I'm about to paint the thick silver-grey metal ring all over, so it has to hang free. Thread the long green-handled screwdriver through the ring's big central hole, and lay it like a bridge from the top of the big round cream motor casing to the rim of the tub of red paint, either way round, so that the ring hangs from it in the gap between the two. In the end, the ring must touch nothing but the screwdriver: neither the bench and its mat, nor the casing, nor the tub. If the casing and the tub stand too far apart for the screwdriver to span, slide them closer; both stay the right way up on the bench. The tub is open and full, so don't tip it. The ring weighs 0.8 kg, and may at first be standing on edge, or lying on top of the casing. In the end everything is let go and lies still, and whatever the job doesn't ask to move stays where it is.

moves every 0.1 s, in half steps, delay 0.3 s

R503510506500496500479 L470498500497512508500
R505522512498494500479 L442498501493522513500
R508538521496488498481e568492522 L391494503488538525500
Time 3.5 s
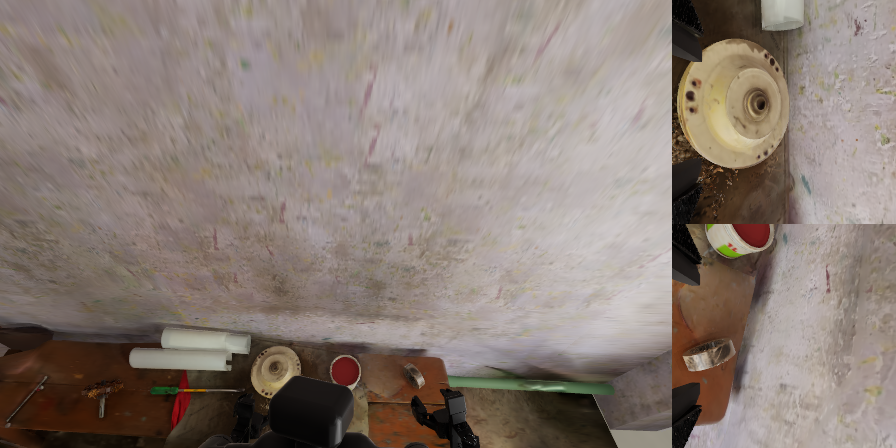C547 R575793332482560578598500522082e564748204 L436824337515559579598500481082e409750210

R512548529496484498489e582492529 L363492505485550533500e361448551
R514556525494484500500 L339490509487552537500e362434561
R514556527494486500500 L343494503485552537500
R513554531494484498500 L347496505485550535500
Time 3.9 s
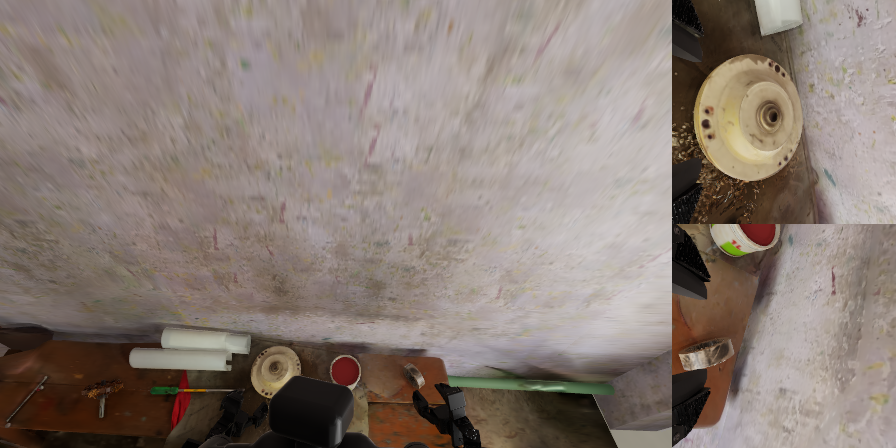C547 R576799336477562575595499530060e573749207 L418823336526568568589511455082e394745215

R513554531496484498500 L355498508485548533500
R513554531496484498500 L363506511487544531483
R512556529494484500500 L371512511488540527483
R514552529494484500500 L383520512488536523470
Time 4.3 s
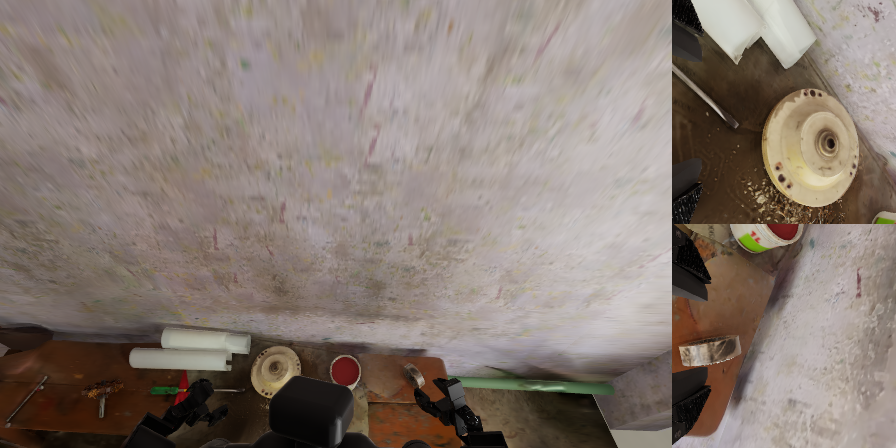C547 R579810342470565570591499541060e585750216 L389823337531582549561522424082e373733229

R516554529496484498500 L388522517490532521477
R512544523496488498500 L394524519490530519486
R509534517496492500500 L396526517490530519495
R503516510 L396526517490530521500
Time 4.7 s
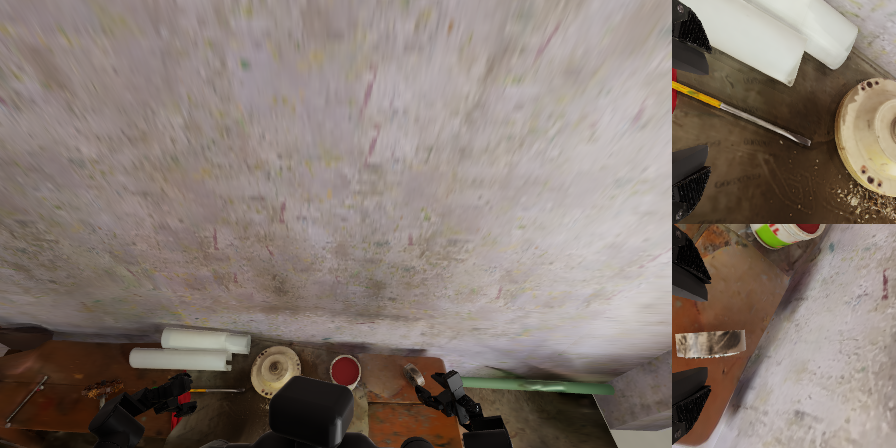C547 R582820349462567564586499551060e593752226 L364826339528590533534523409054e363727245

R502506502 L394528517490530521500
L417522513491524515500
L435516505491518513500
L466512495493510507500
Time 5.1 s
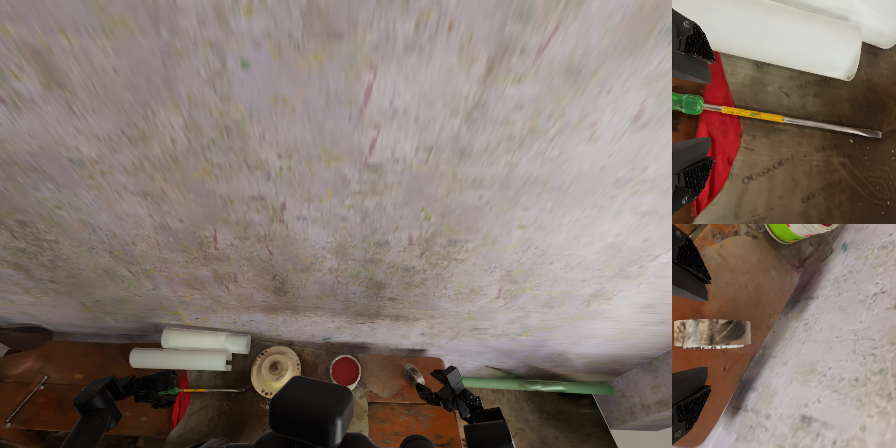C547 R583824351460568561584500554060e596754231 L344832343521595523509521403050e358722265

L487508487496504504500
L499504490
hold
hold
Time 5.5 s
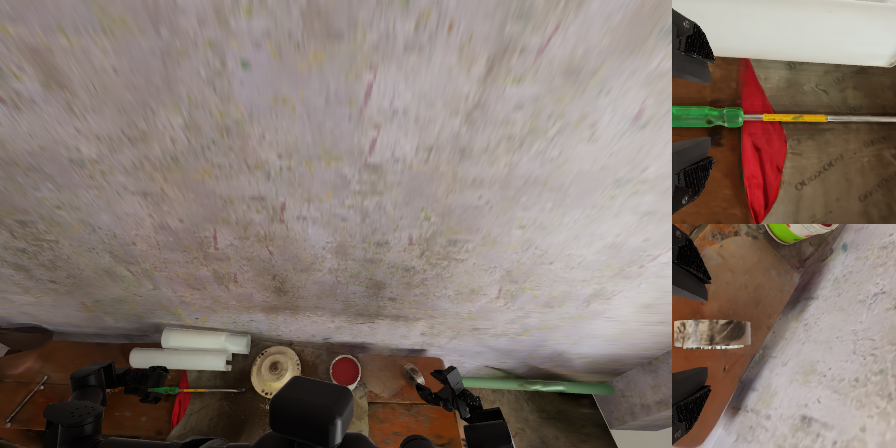C547 R583824351460568561584500554060e596754231 L336833344517597518500518402050e358717281

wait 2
R491516515 L502512502500500500492
R479532530500498500500 L504524502500498500492
R475536536 L508544497496500500493
R477534532 L509556493
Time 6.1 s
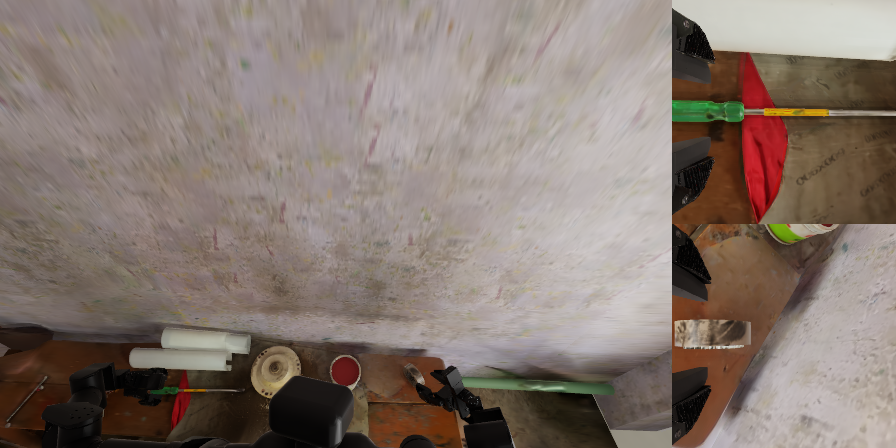C547 R582826352460568561584500554060e596755233 L336834345518597519501519402048e358717284

R484524523 L509560491494502501500
R489516517 L507558491
R495510512 L508548497
R495506508 L508540499
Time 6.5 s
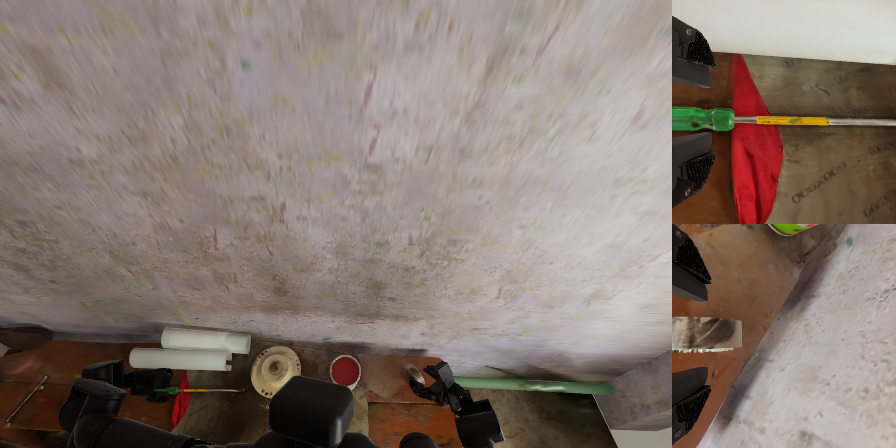C547 R578832358460568561583500555060e596758238 L338843346518597519502519402042e361720294

R498502504 L504526498
L502516498
R500500502500500500460 L500508498500500500460
R500500502500500500460 L502504500500500500460
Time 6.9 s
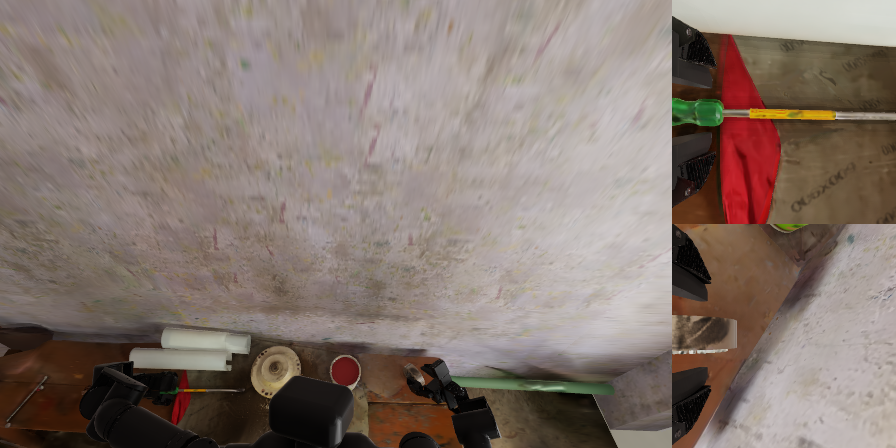C547 R577834359459568561583500556060e596760240 L339851347518597517501517402042e364726300

R502500500500500500460 L502500500500500500468
R500500500500500500465 L502500500500500500475
R500500500500500500466 L502500500500500500475
R500500500500500500466 L502500500500500500475
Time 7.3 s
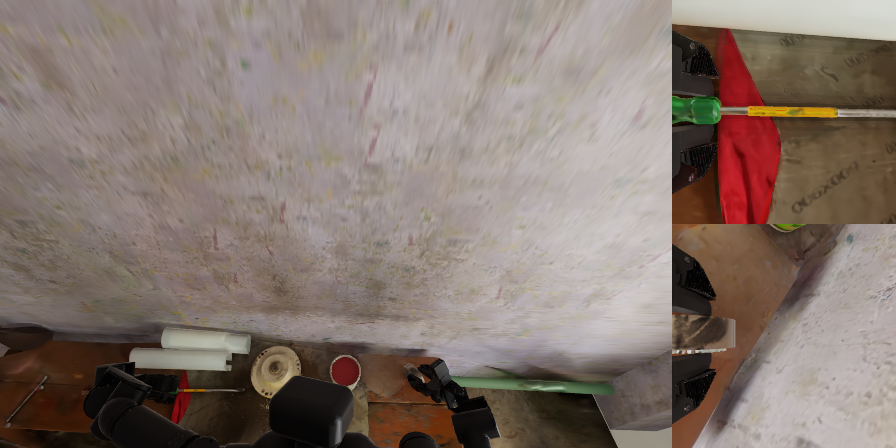C547 R577834359460568561583500555034e596760241 L339851346517597517501517402026e365727300

hold
hold
hold
hold
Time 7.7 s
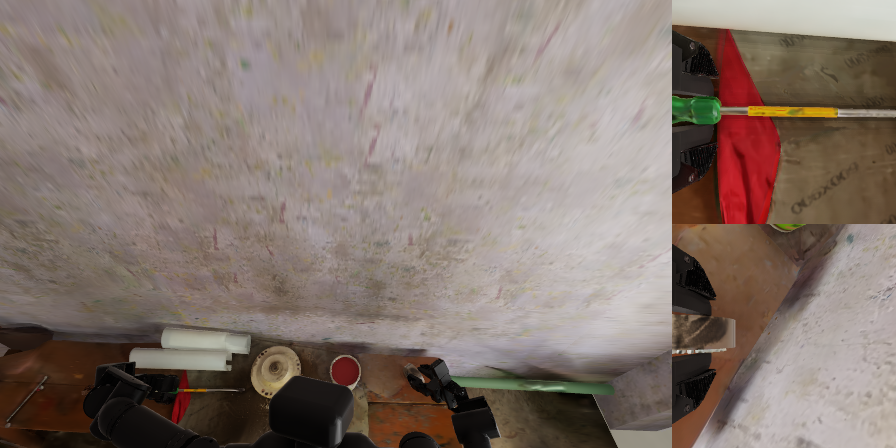C547 R577834359460568561583500555035e596759240 L339851347517597517502517402026e365727300

hold
R490466499500504500490 L502484500500500494490
R478430500500506500490 L502466500501500490490
R437406509504512500490 L496442502501500488490
R406400516508518501490 L502422504501498486490
R379404508508520503490 L517422511499496492490
R423434510508510501490 L529448514
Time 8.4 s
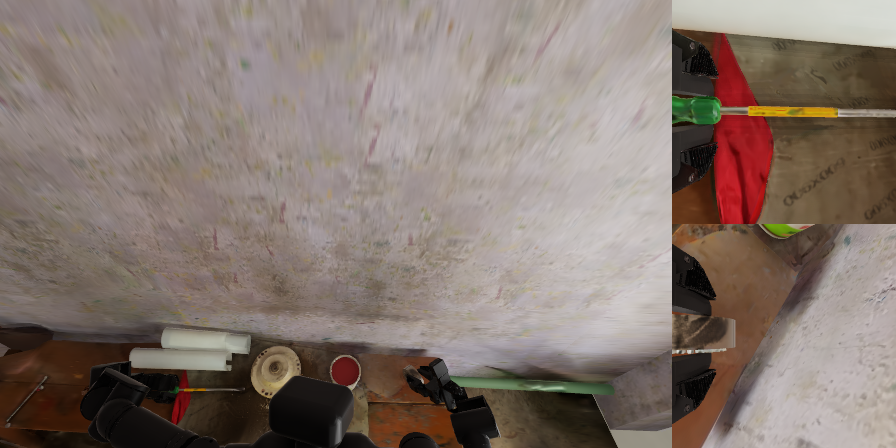C547 R573826358465571562587500549035e594760238 L341846345524596516501516401026e363724297

R419432513508510503490 L548446524502500498490
R455456510504512498490 L537456519
R411440513508508505490 L558446529502496498490
R399438512506518499490 L574434522494498501490
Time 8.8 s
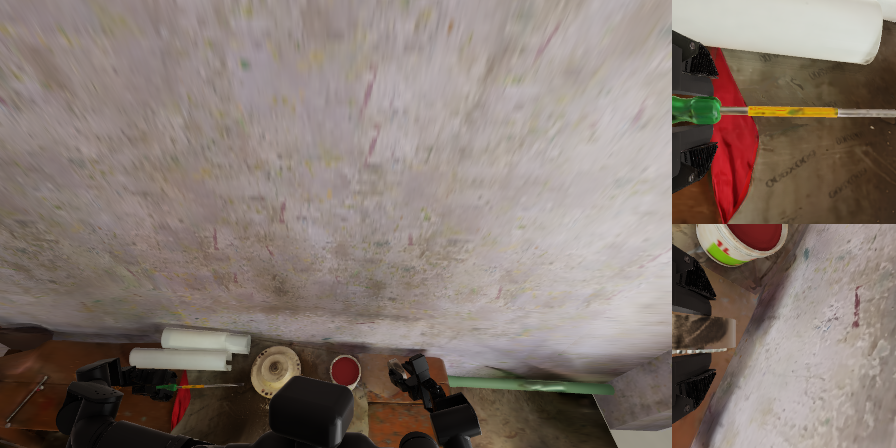C547 R558815357475571566593499536035e584767238 L345834344526596511502511401026e359719286

R358436512506516502490 L597432538500496500490
R350442516508514505490 L593442536498498502490
R354460516508512505490e396530546 L595466516492498503490
R355476512504512504490 L597478510490498505490
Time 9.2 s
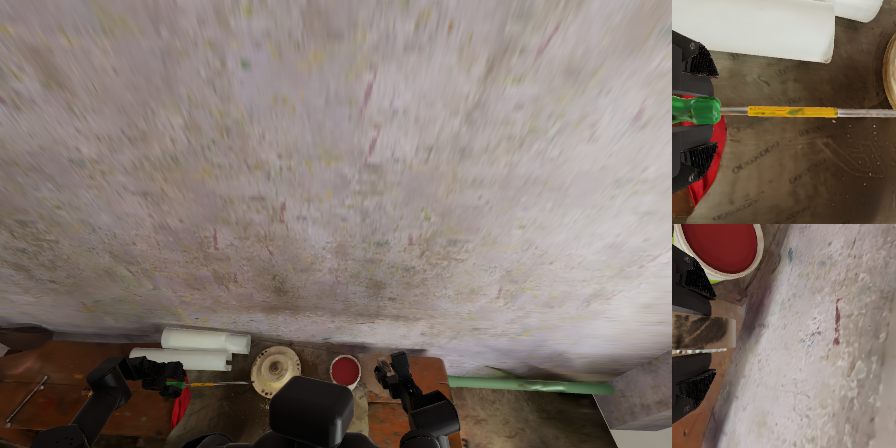C547 R538807357483571568597499525035e567778245 L360824347525597508504507400026e357722270

R357486510502514502490 L602482506488500503490
R347488507504510504490 L600484506486500503490
R359496506504508504490 L598486506486498505490
R375504504502508502490e489504555 L600486508487500507490
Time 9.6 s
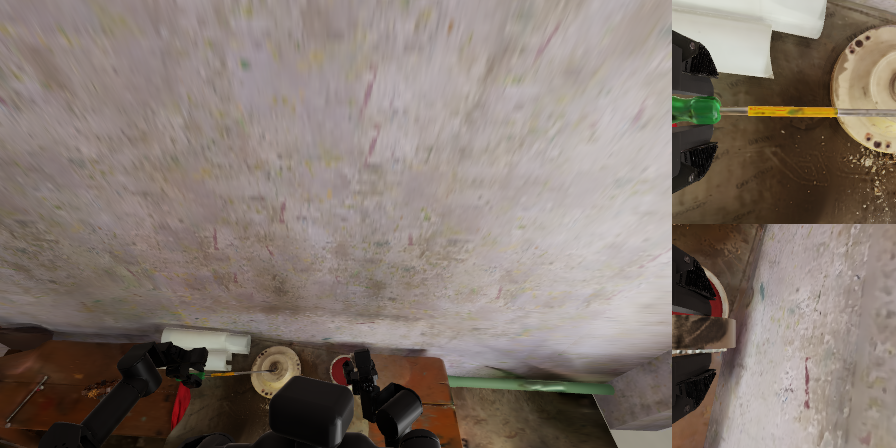C547 R511803359492569572599498513035e547784254 L380818350522597502506500400026e357720273

R404516500 L578488504490502505490
R432528500 L554492500492500503490
R472518502 L524498500
R486498501e507500513 L508498501
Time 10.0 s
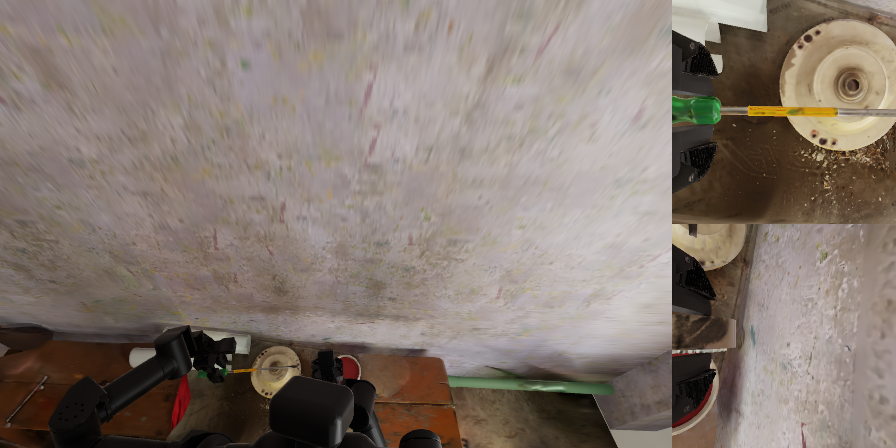C547 R486805360495569573600500507035e542785261 L400815352519598493507492401026e358711287

R498488506e507500513
R499488508
R500490506
R500490504
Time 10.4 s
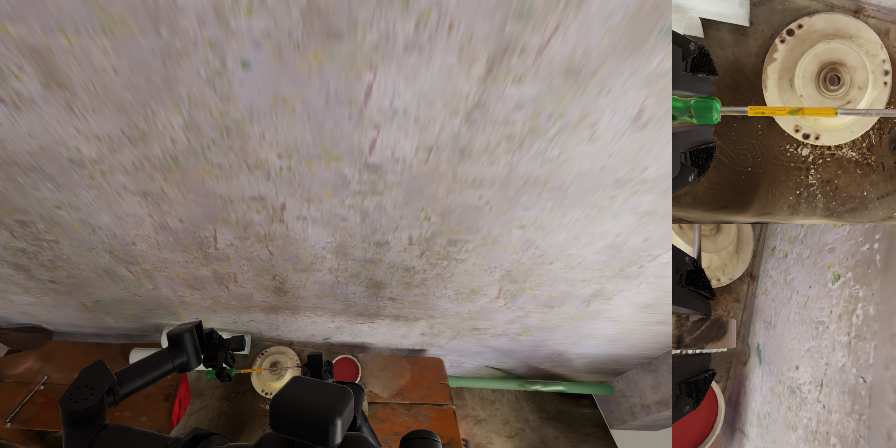C547 R483808359495569572600499508035e542785263 L403815352519598492508490401026e360708293

R500492504
R500494504
hold
hold
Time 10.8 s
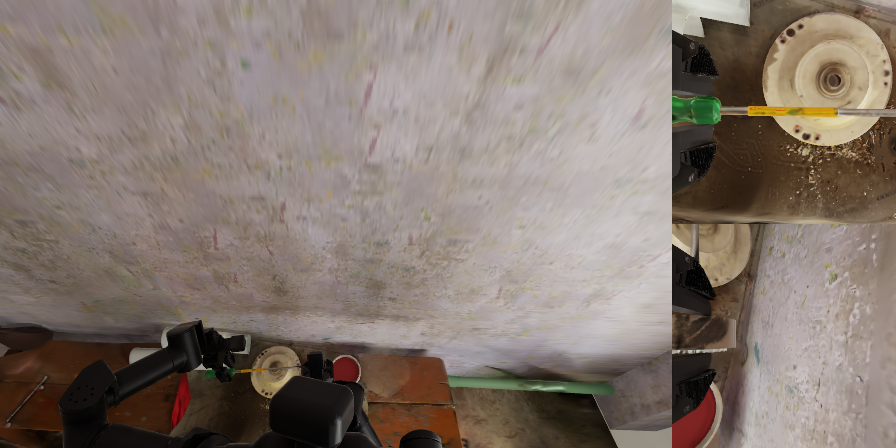C547 R483808360495569573600499507035e542785263 L403815352519598492508490401026e360708293

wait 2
L512502501
L524504502
L540504503500504500490
R500502500e517500515 L550504502
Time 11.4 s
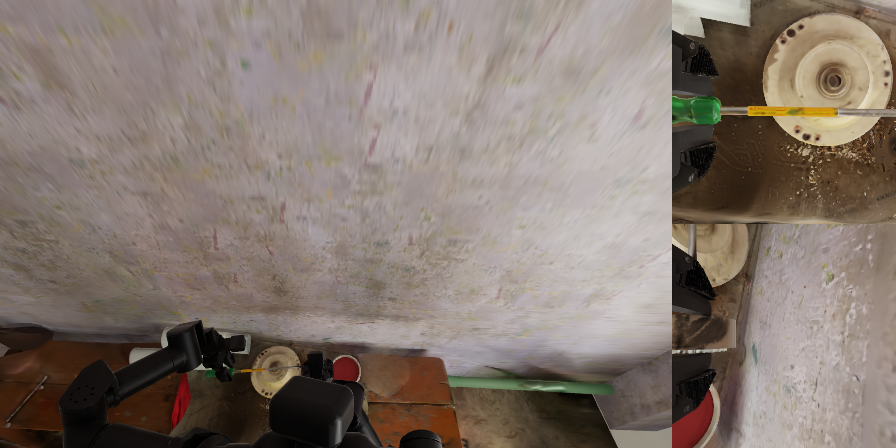C547 R483807360495568573600500507035e543785264 L403815352519598492509490401026e361707294

Re522500520 L558504503
R500506500500500498490 L562506501498500498490
R498508498498502496490 L570510502498502496490
R498510498 L574514502500502496490
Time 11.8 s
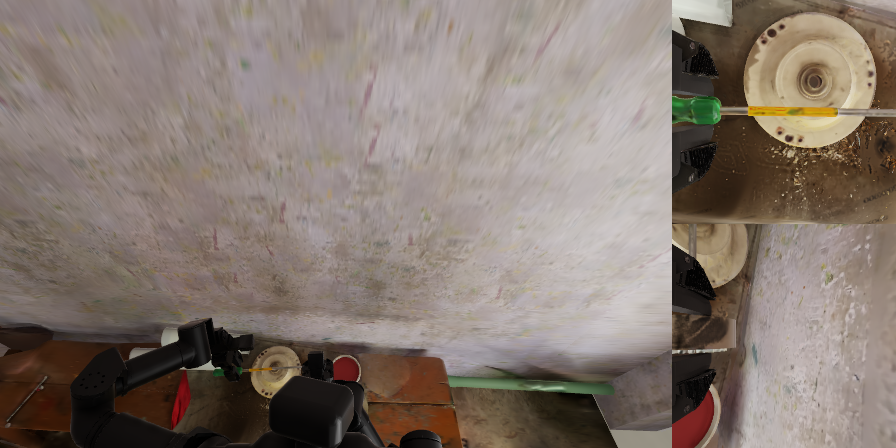C547 R483807360495568573600500507035e544785265 L412816353518598492508490401026e364705302

R496512498500500496490e516500519 L580518503500502494490
R498514500501500492490e518500522 L586520503501502492490
R500518498501498492490 L588520503501500492490
R500518498501500492490 L586520503499500494490
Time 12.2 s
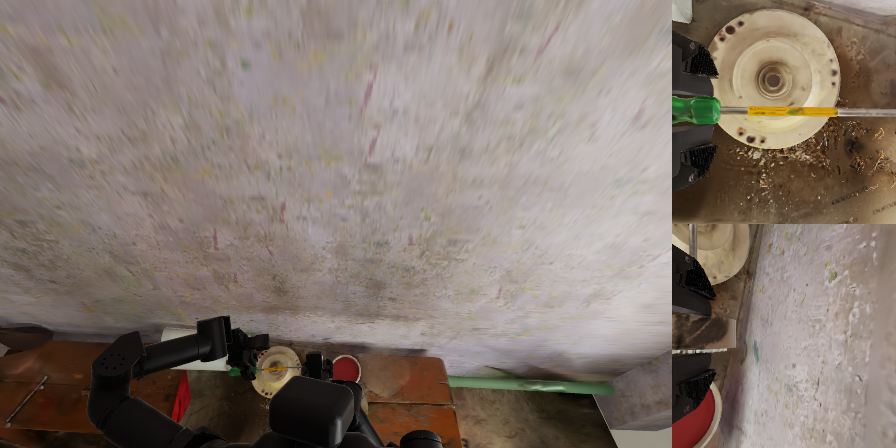C547 R483808360497568573600497506035e544785266 L428819354522597492507490401026e370705312

R500520498499500492490 L580520503499502494490
R498520500499500494490 L580518503500502494490
R500520500500500494490 L574518502500500494490
R500522498500502494490 L568518502500500494490
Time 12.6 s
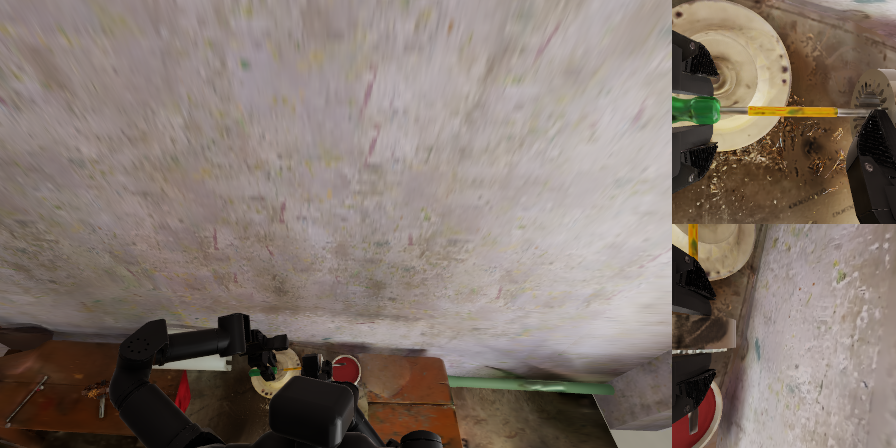C547 R482812360501568573599491507035e546785268 L445823355526596492506490401026e378708322

R502530498 L544522502
R502536498 L530524500
R504536498 L516524501
R506532499 L512520501
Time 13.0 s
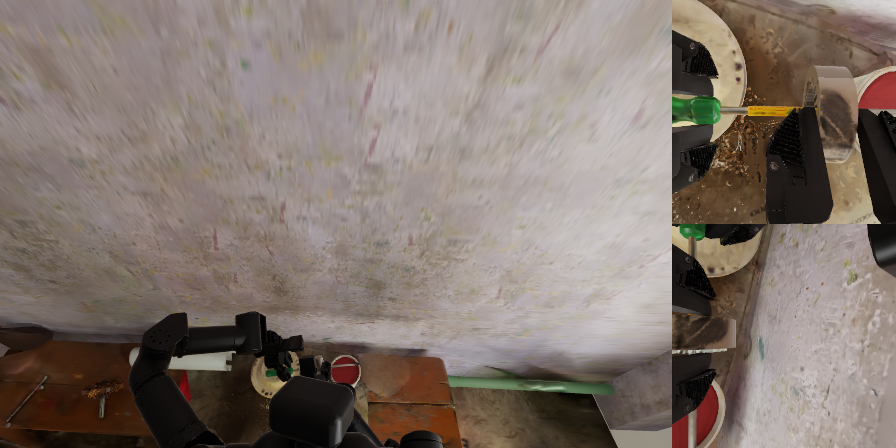C547 R482816360503567574599489507035e546785268 L458826356530595493506490401026e385712328

R506528497 L504516500
R508526497 L502512500
R506522499e519498514 L502510502
R506518499e519498518 L500510502
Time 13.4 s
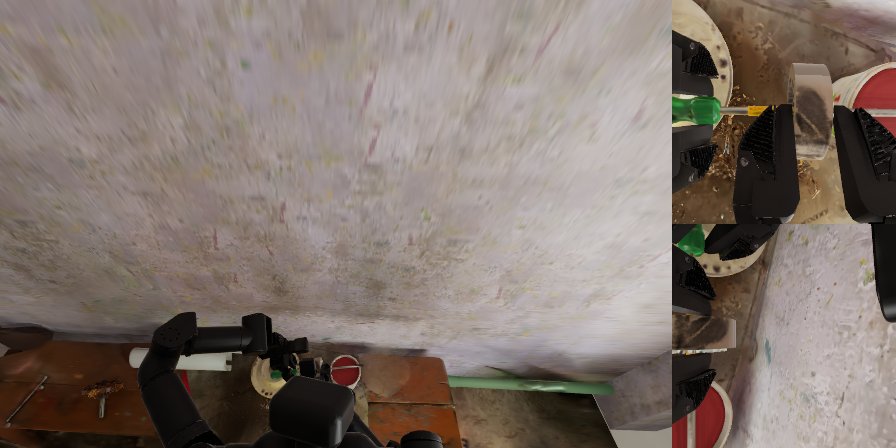C547 R482821360503567574599488507035e548785268 L460831356530595492506490401026e388714330

R508510501 L498506500
R508506501 L498504500
R506504500
R506504500
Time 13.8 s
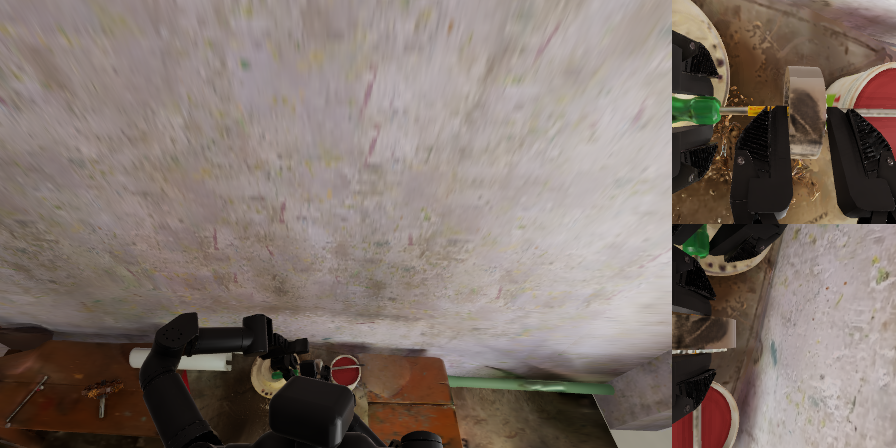C547 R482824360503568574599488507035e549785269 L461832356530595492506490401026e388715331

R506502500
R506502499
R506502500
hold
hold
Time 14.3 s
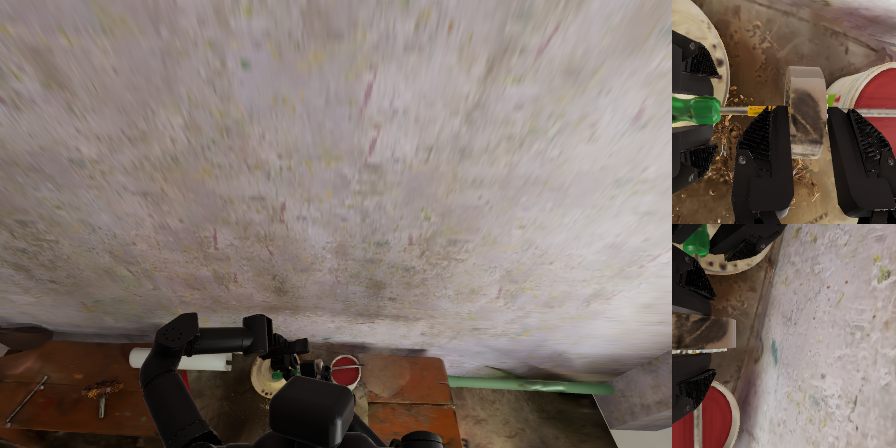C547 R482824360503568574599488507035e550785269 L461832356530595493506490401026e388715331

hold
hold
R500500500500500500518
R500500498500500500518
R500500498500500500515
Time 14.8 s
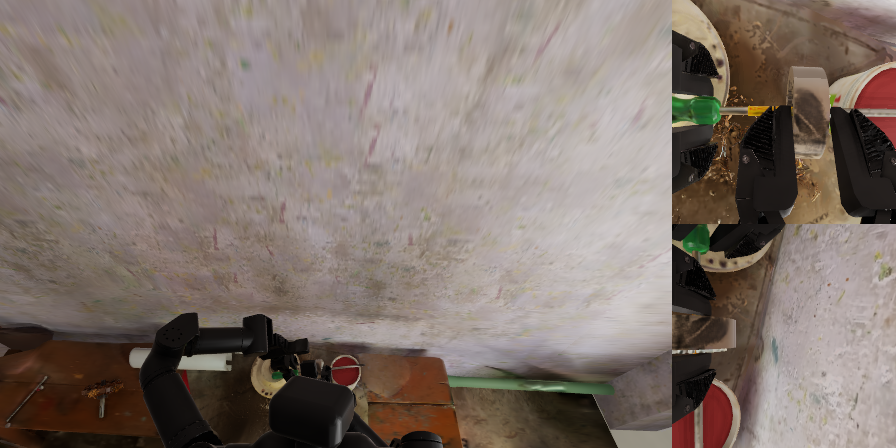C547 R483824360504568574599488506035e550785270 L461832356530595493506490401026e388716331

R500508494498498498508
R500506494 L500498500500500498521
R500506496 L500498500500500498521
R499494486 L500498500498500500518
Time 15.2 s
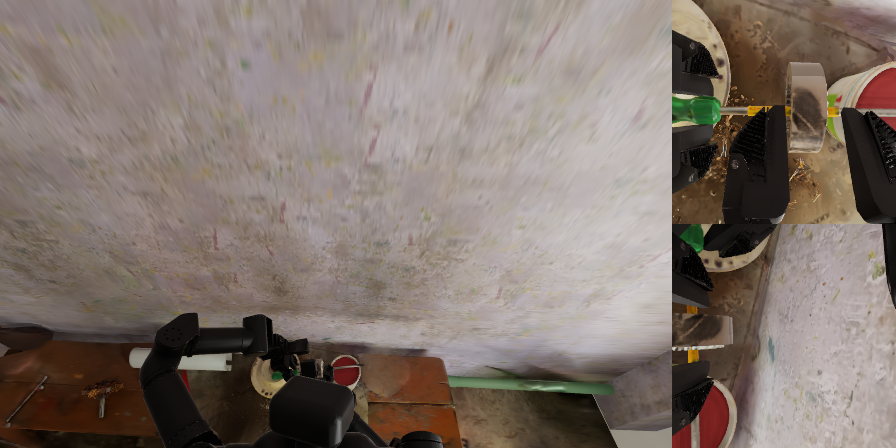C547 R482823360503567574599488506050e550785270 L461832356530595493506490401026e388716331

R498482474 L502498498498500500508
R499462460 L500466500
R504450452 L496434500
R523444460500500502523 L476420494502500498519
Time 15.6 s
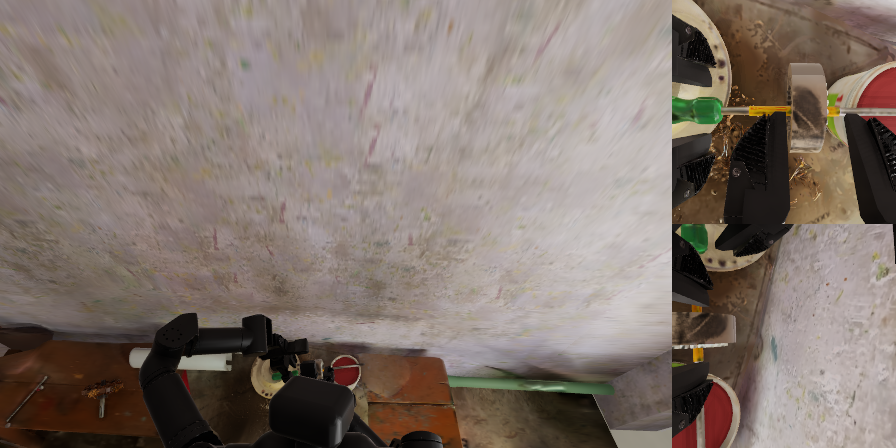C547 R483822358504567574599487506051e550785268 L460832356530595492506490401045e387714330

R541444471500500502523 L455422484502500498519
R556442483502500500525 L449442482500500500532
R557440485502500500515e498498454 L461458487502500500524
R547450488502502500508e482498450 L479478492502500500515
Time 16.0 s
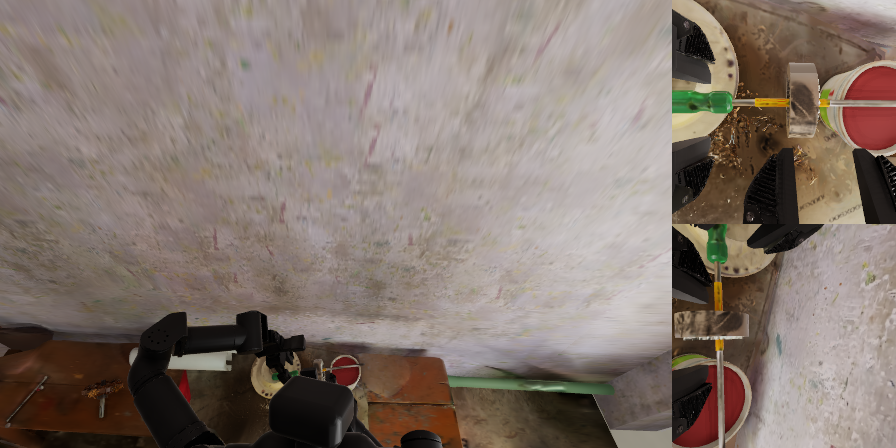C547 R487812349503568573599488507067e552785262 L455819353530595492506490401058e382709326

R535464489 L494492498500500500506
R518482496
R508492503
hold
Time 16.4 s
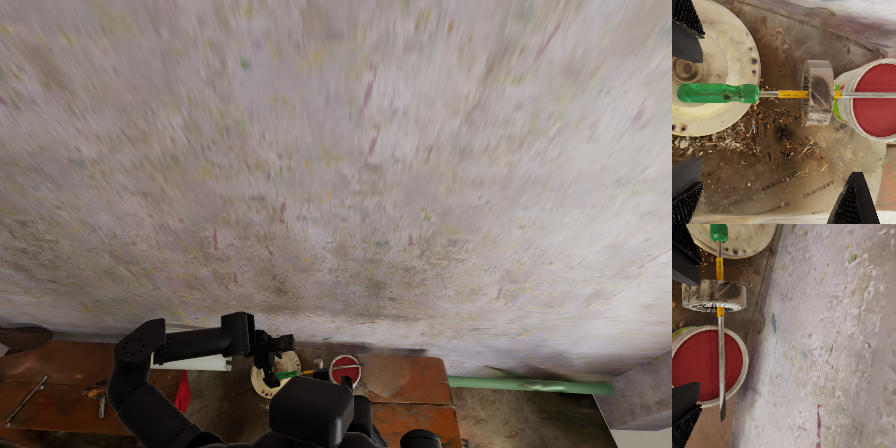C547 R496803346503568573599487507082e553784256 L450813352530595493506491401082e375705320

hold
hold
hold
hold
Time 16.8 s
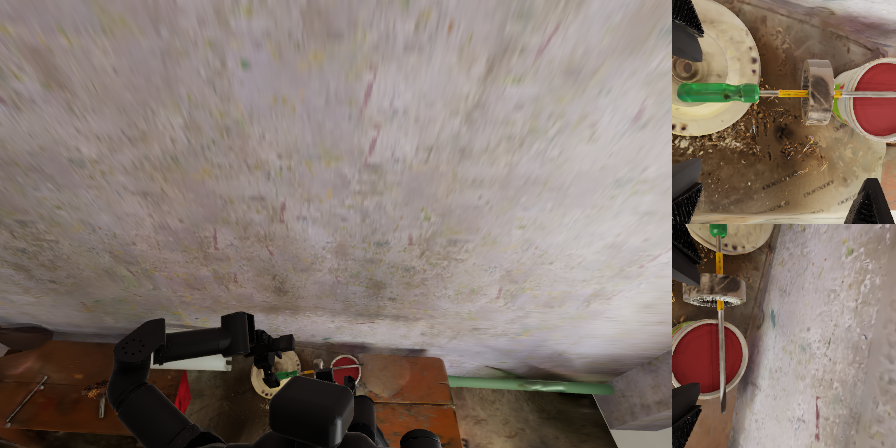C547 R497802346504568574599487507082e553784255 L450813351530595493506490401082e375705320

hold
hold
hold
hold
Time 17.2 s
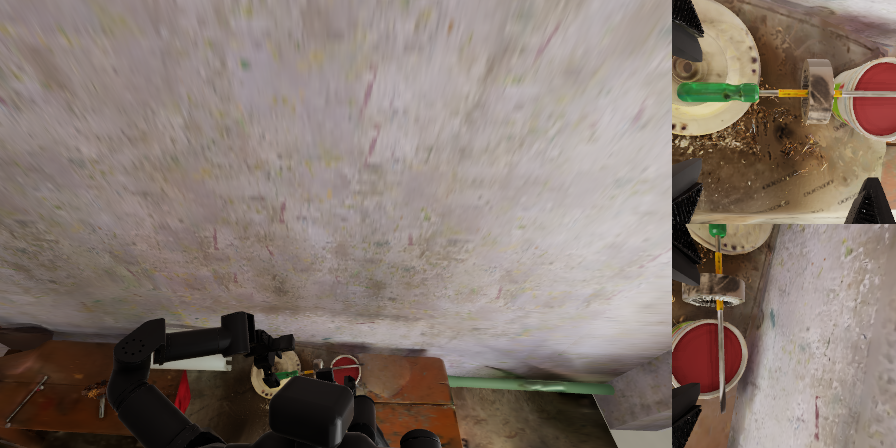C547 R497802346504568574599488506082e553784255 L450813351530595492506490401082e376705320

hold
hold
hold
hold
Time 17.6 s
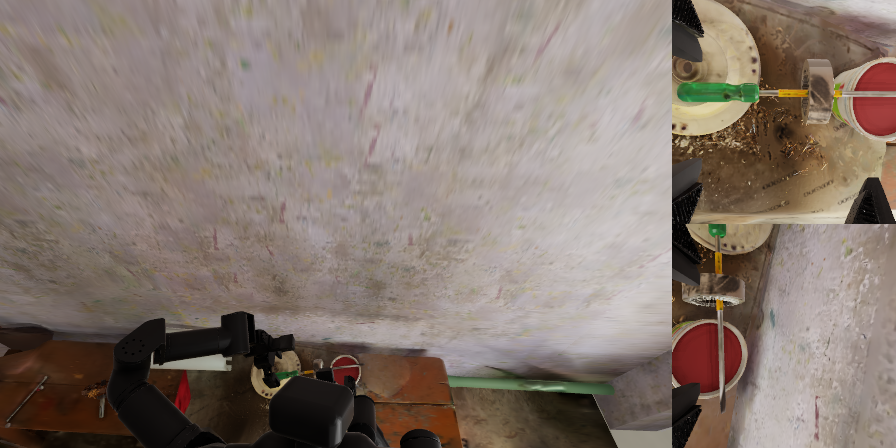C547 R497802346504567574599488506082e553784255 L450813351530595492506490401082e376705320

hold
hold
hold
hold
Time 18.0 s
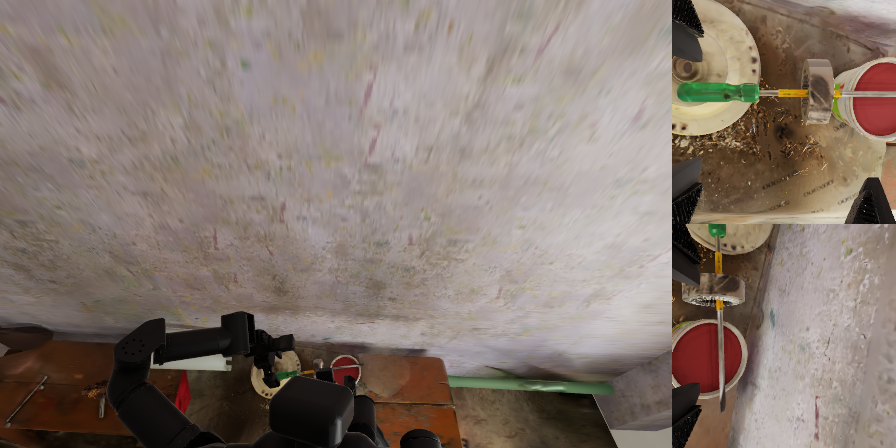C547 R497802346504567574599488506082e553784255 L450813351530595492506490401082e376705320

done
